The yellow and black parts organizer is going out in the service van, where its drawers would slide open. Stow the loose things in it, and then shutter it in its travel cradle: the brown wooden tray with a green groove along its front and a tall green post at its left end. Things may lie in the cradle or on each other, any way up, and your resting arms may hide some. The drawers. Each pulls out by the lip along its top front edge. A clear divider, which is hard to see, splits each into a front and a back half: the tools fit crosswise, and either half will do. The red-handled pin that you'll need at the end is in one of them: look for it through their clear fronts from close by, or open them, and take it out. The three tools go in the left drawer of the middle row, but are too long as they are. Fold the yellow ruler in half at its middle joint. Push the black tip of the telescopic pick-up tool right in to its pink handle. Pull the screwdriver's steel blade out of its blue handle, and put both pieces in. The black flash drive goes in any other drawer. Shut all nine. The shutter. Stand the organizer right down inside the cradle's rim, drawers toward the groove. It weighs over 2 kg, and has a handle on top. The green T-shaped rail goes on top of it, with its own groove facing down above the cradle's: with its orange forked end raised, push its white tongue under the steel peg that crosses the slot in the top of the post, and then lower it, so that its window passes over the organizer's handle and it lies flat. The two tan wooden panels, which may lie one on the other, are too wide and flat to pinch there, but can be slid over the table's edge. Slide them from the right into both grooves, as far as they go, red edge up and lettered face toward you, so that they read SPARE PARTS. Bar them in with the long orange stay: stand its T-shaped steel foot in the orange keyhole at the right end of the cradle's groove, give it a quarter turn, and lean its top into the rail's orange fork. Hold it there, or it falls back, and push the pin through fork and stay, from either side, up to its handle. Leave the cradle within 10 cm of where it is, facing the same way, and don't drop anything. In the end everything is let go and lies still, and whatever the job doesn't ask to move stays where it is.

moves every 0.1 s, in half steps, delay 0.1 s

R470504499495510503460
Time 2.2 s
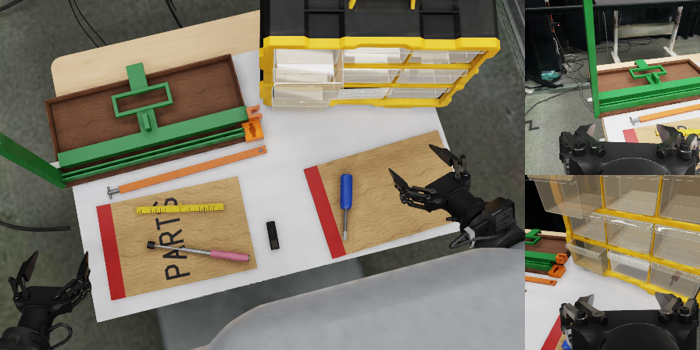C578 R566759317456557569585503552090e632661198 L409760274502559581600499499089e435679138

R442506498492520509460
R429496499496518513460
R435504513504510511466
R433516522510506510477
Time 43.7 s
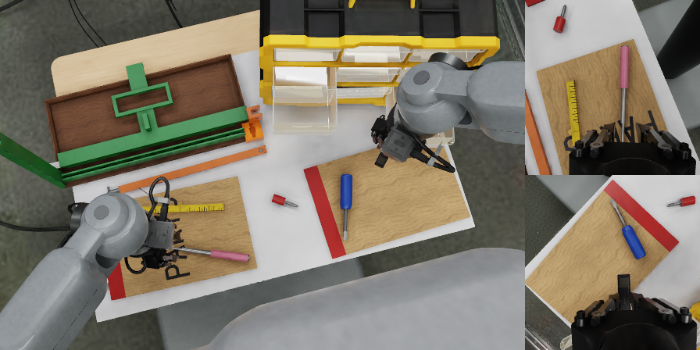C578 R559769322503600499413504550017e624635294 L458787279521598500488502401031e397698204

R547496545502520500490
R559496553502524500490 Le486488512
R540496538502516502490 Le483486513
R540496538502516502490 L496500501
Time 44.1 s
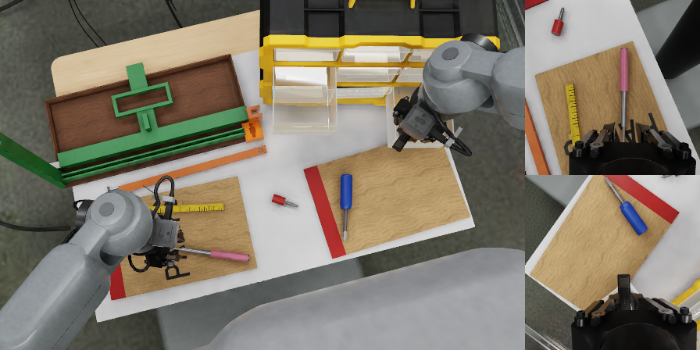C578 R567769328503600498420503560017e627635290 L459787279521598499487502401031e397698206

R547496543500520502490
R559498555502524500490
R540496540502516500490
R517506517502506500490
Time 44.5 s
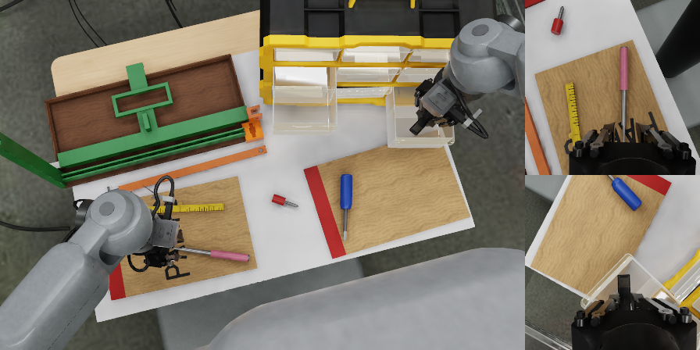C578 R576769336502600498428503570017e629635287 L459787279521598499486502401031e396697207

R501514506 Le488490508
R500542500 Le488488510
R500556498
R501556494
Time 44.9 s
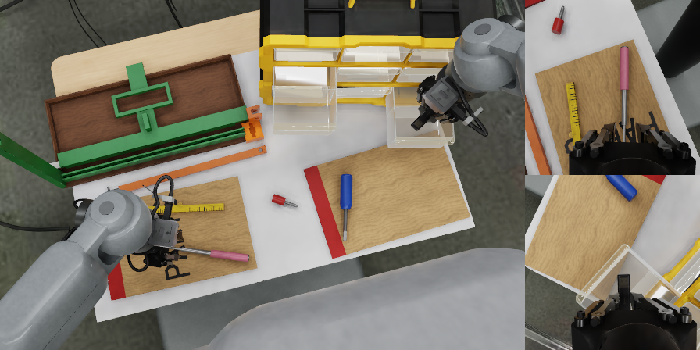C578 R578774339501600500431501572017e628636289 L458787279521598499486502401031e395696208

R499534496e480506523
R498526498
R500526502
R500526502
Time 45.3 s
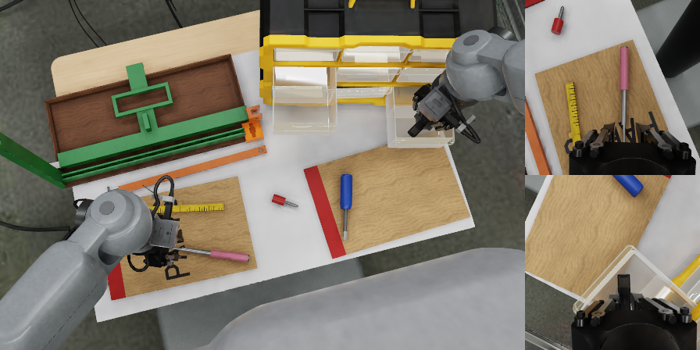C578 R578781338501600499430502572017e624638293 L458787279521598499486502401031e395696208

R501524496
R498518498 Le491492506
R498516500 Le490490508
R498514500
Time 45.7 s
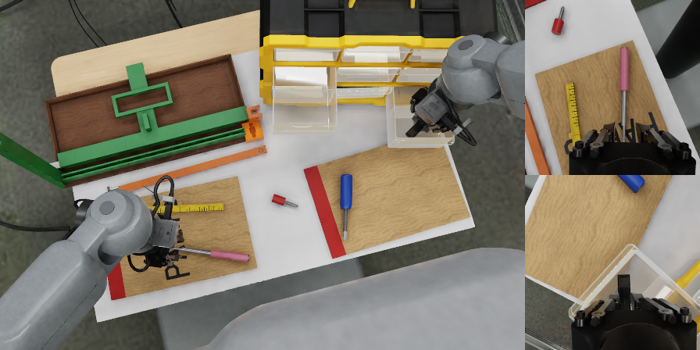C578 R578785339502600499430502572017e622640295 L459787279521598499487502401031e394695209

R498514498
R498514498
R500510500
R500504500
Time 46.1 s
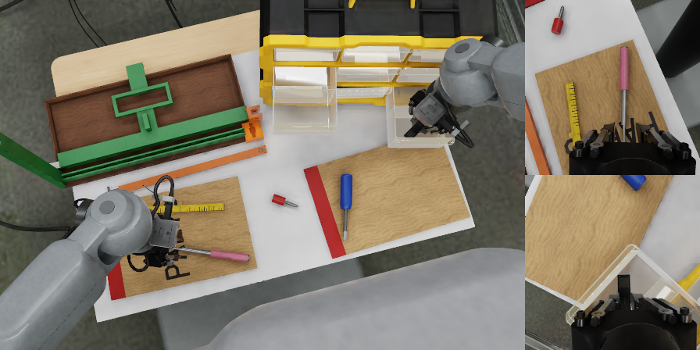C578 R578788338502600499430502572017e621641296 L458787279521598499486502401031e393695210

hold
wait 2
R498500500500500500514 L504530501
R498500500500500500511 L508560501502502500500
R498500500500500500509 L509548494
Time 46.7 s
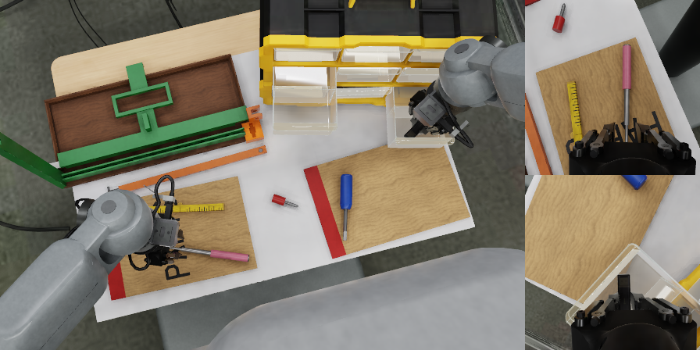C578 R578788338502600499430502572022e621641297 L459790280521598500486503401031e394695210

L506530491
L506522499
R498470500 L507520497
R500440500 L507512495
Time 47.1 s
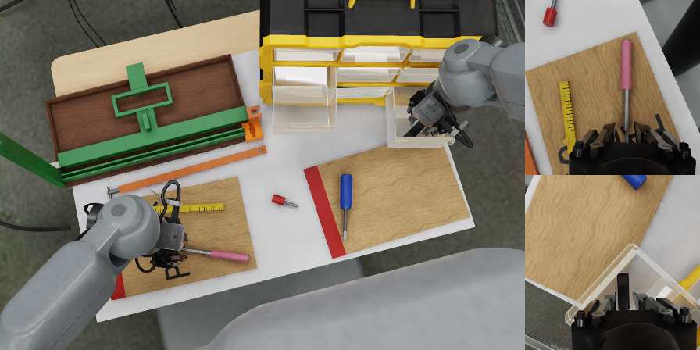C578 R578788338502600498430503572027e621641296 L460797279520598500486503401031e397698210

R499438508 L504508499
R498436510 L505504497500502500468
R499428506 L503502496500502500468
R496436509 L504500499498500500480
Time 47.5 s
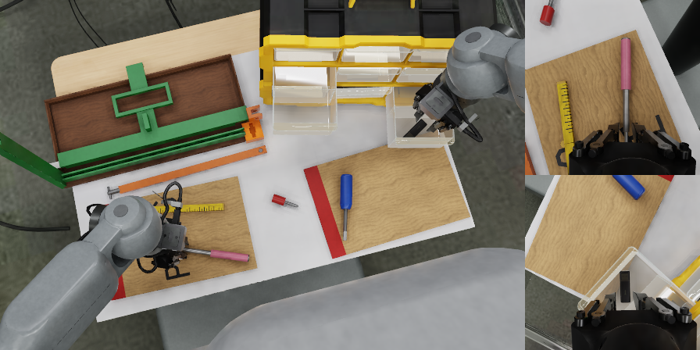C578 R579776337502600498430503572027e626636291 L460798279520598500486503401014e397698210

R506466481513510508500 L504500499498500500492
R515490450521518516500 L504500501500500500492
R520500445512514512500 L502500498500500500492
R517504448512516514500
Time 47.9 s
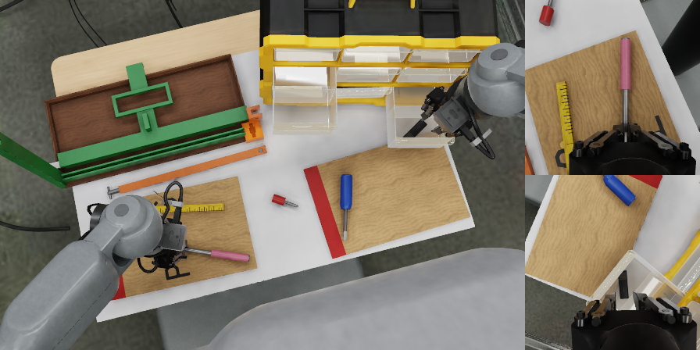C578 R580770333496600507435492576027e635635278 L460798279520598499486502401008e397698210

R510506455521520520500
R516514446515520521500 L502470498
R511514459511518518500 L502440498
R506510477511516516500 L503430505
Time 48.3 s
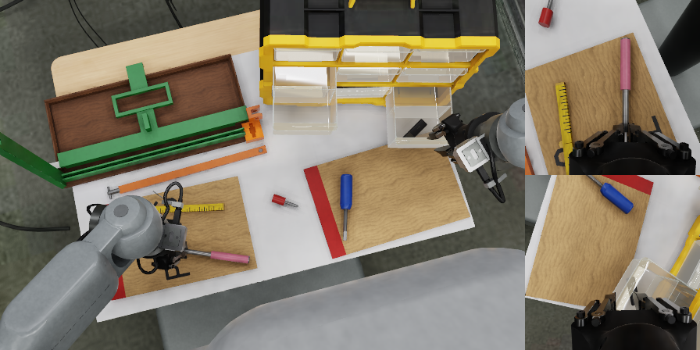C578 R581771326484597521447474581027e642635262 L460795278520598499486501401008e397698210

R505514472509516516500 L511438528505502497492
R505514474509514516500 L518446546509502497492
R505514472509514516500 L520446558511502498492
R506510481504510511500 L516464535
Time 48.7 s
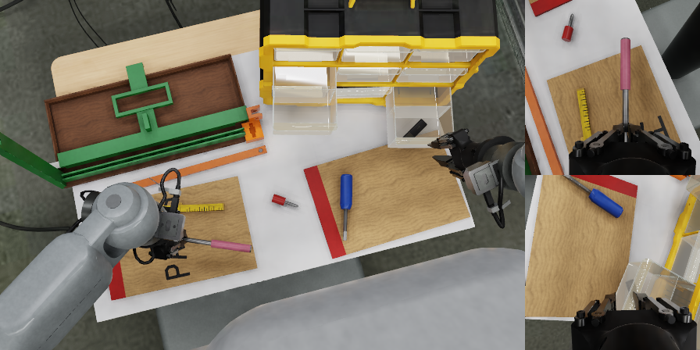C578 R581773323475592531460461583027e644634255 L462783284521598502485505401008e395696213

R505512483504510511500 L514466537506500499492
R499512496510512514500 L516458544506500499492
R502520486507514516500 L522446557509502497492
R502514488504508511500 L513464539
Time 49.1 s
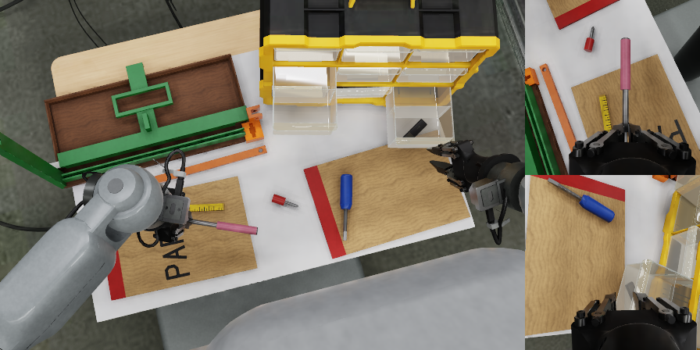C578 R580774321469586539472452583027e644634255 L465775292521598506485509402008e395696218

R499516492504508511500 L514466537506502499492
R494514501507512516500 L516458544506502499492e498488542
R495522495505512515500 L521446555508502499492e497484552
R497518493503506509500 L512466537506502501492
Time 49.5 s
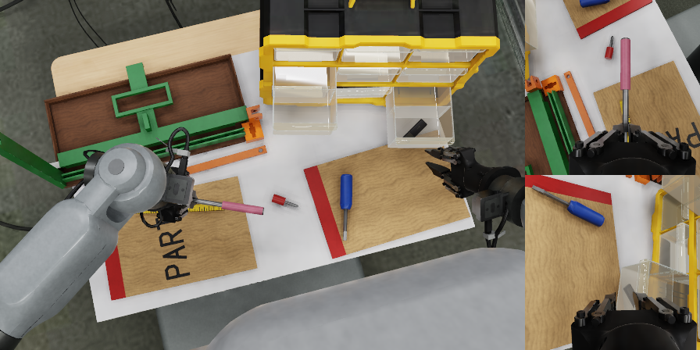C578 R579776321463580547485445582027e642635261 L468767301522597510484514402008e396695225

R495518493503506509500 L514466533506502499492
R492516501505512515500 L517458542506502499492
R489524494505512517500 L520448557509500497492
R491520492502506511500 L514466537e496482536
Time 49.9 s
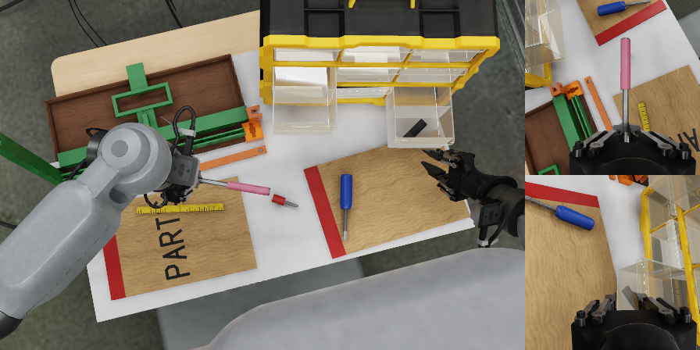C578 R578778322460575553496441581027e639637269 L470760307522597513483517403008e397694231

R496514513 L510468534504500499492e493476539
R500504547 L510460545506502501492
R500496569 L516448556508502499492
R499494551 L514466535506502499492
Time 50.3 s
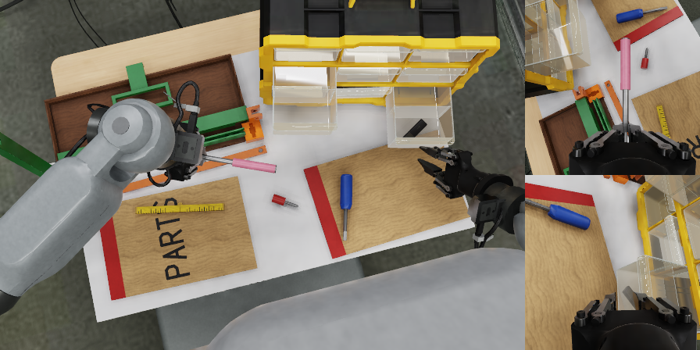C578 R578782325458574553501442581027e636640276 L474751317523596518483522404008e397690240

R499494551 L512466535506500499492
R500496559e486498524 L515460543506502499492e500470545
R497492573e482498529 L518448556508502499492e500462555
R497494552 L507466538506500501492
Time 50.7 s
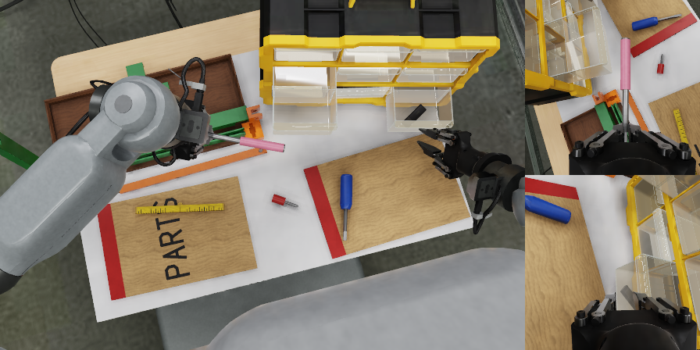C578 R578782335459574554501442581027e634640279 L477743326524594522482527405009e398687246

R496494556 L506488513
R500496569
R499492573 Le490482508
R498492555 Le488478510
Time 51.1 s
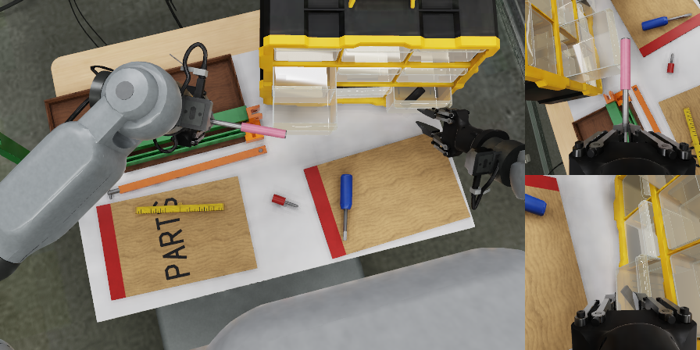C578 R578782344458574553501442581027e632640283 L477740329524594524482528406009e398685250

R497494538 L496498501
R497494528
R496494522
R498496514
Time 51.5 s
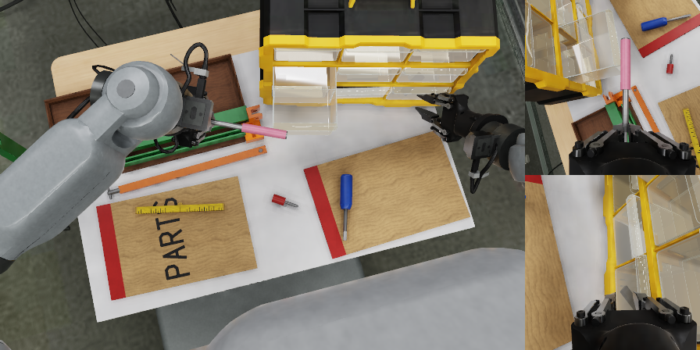C578 R578781351458573554500441581027e630641286 L477740329524594524482528406009e397682251

R498496510 Le493488505
R499496492 Le493486505
R498496475
R501468472492504497500
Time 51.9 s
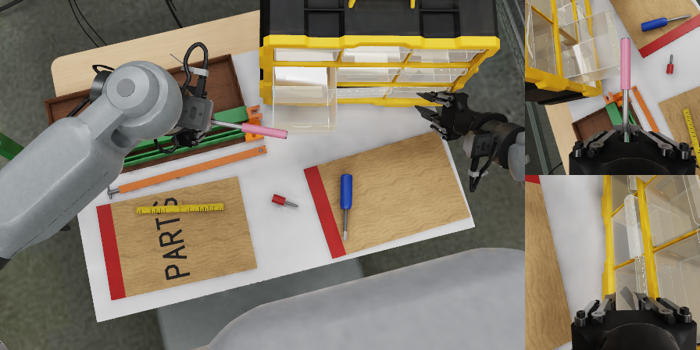C578 R578781352458573554500440580027e630641286 L477740329524594524482528406009e396681252

R504442480485510495500
R499412504488514498500
R498436510496508499500 Le493486507
R496434509496510499500 Le491482506
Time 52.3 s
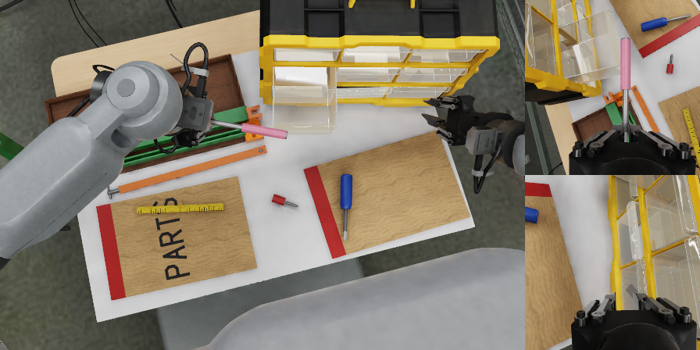C578 R579772346465580548502449586027e638635271 L478740329525594523482528406009e396680252

R502430498487512496500
R493410505488512498500
R496436513496508501500
R487440506496508501500
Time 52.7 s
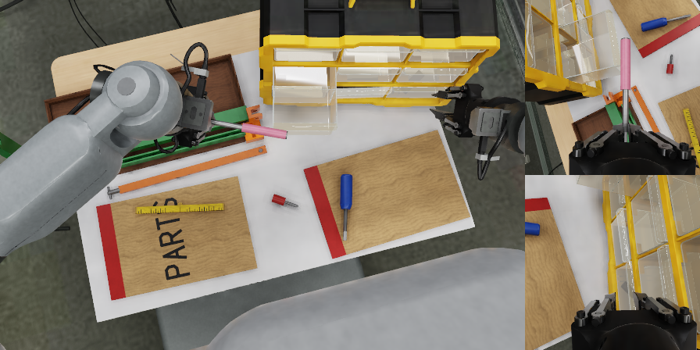C578 R579761345471586542506457590027e643636255 L477740329524594524482528406009e395678253

R485436491489510496500
R470418495491510496500
R452436495496506499500 Le495488505
R433456490 Le493486505
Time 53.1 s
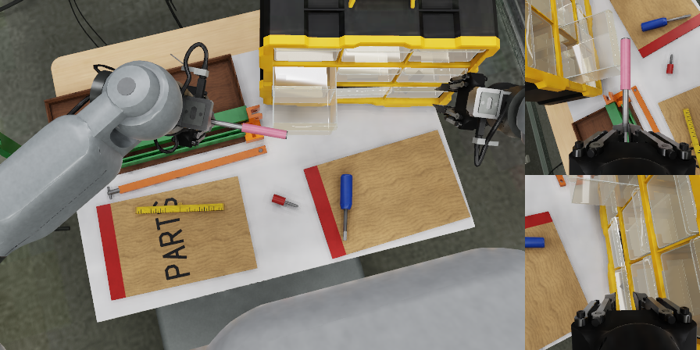C578 R576749342477590537511465593027e645638250 L478740329525594524482528406009e394678253

R428468483500498500500
R451480489
R449484491
R440484485
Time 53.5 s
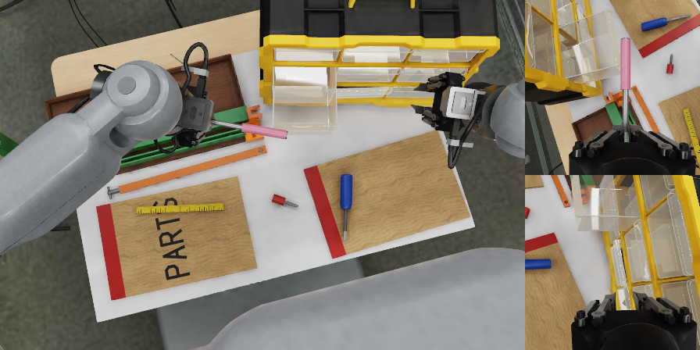C578 R566744340477590537511465593027e644637253 L477740329524594524482528406009e394677253

R420480479
R447486488
R450486487
R440484485
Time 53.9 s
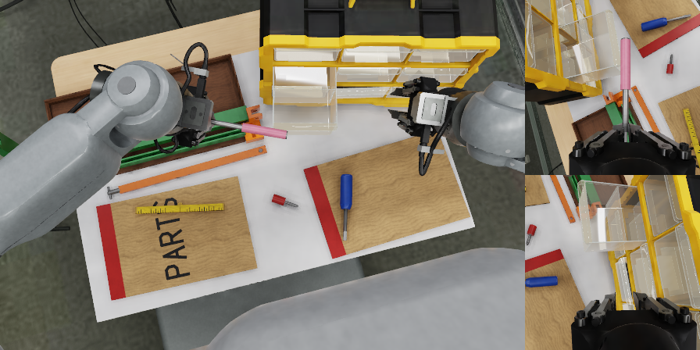C578 R555742337477590537512465593027e641634263 L477740329524594524482528406009e394676253

R423482478 Le495488505
R453484491e456426586 Le495488505
R452480495503494496500
R439480489
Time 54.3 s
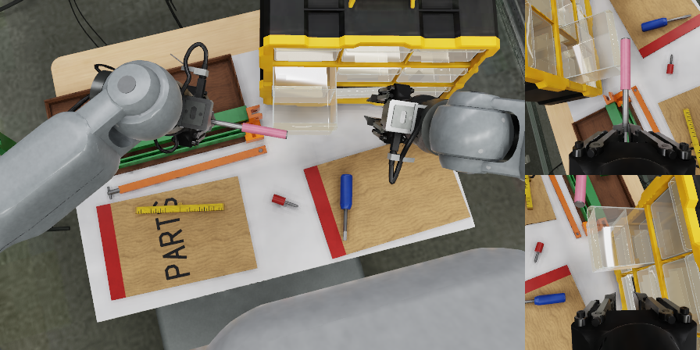C578 R544739333477590537513465593027e634624278 L477740329524594524482528406009e393675254

R425482478
R450492483e448462562
R450492483e443462559
R442486483
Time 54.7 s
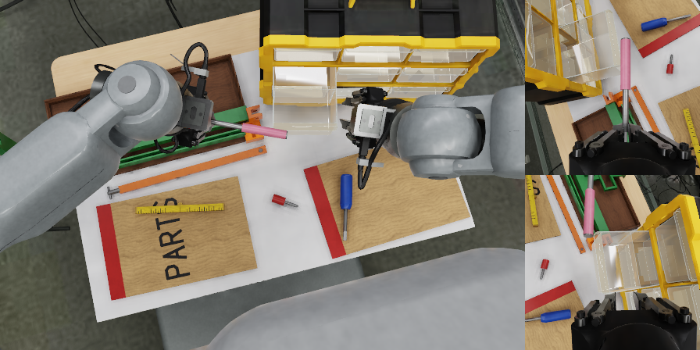C578 R533737331477590537513466593027e624618291 L477740329524594524482528406009e393675254

R423480478
R448490483e436470549
R448490483e426460548
R442486483
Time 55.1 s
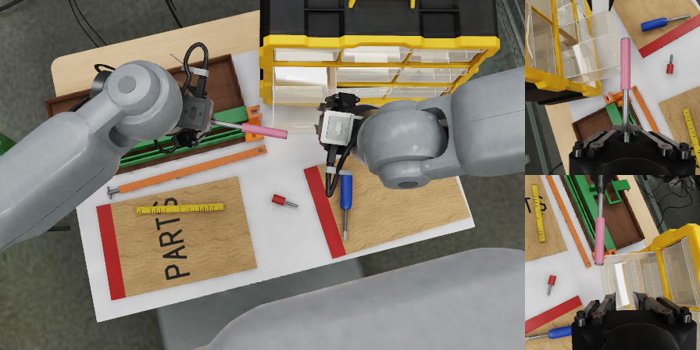C578 R522735327476590536513466593027e614614301 L477740329524594524482528406009e393675254

R428482481
R448490483e425468535
R458492486e424456527
R464488496
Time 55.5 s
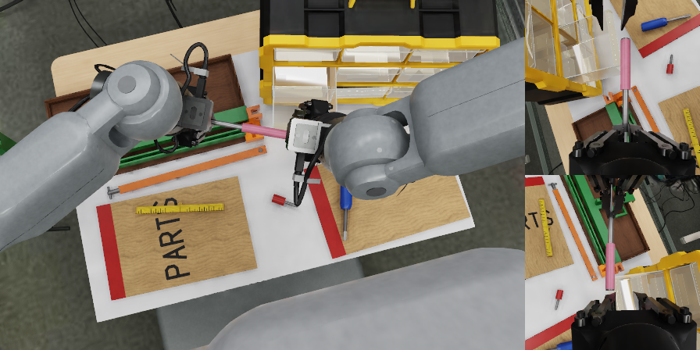C578 R511732324476590536513466593027e598608310 L477740329524594524482528406009e393675254

R462488495
R468490496e437462511
R474494495e434452506 Le497490504
R483492503 Le495490503
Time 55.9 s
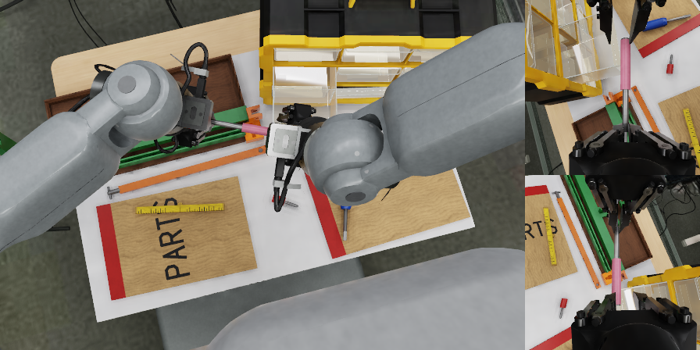C578 R506731322476590536513467593027e588603313 L477740329524594524482528406009e393675254

R484494501
R484494501e456470498
R484494499e450464495
R487492504
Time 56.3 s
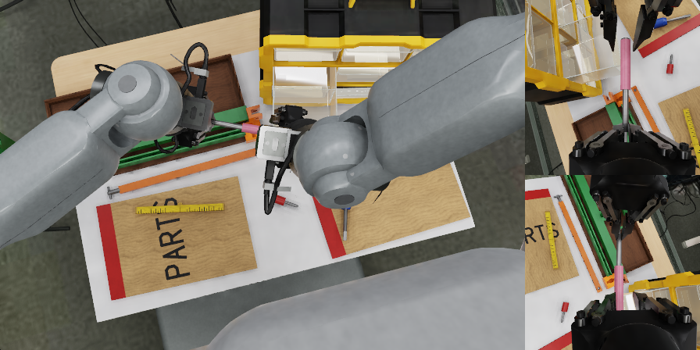C578 R502730321476590536512466593027e579597313 L478740329524594524482528406009e393674255

R487494502
R491496504
R495496503e486488498
R497498504e489488496
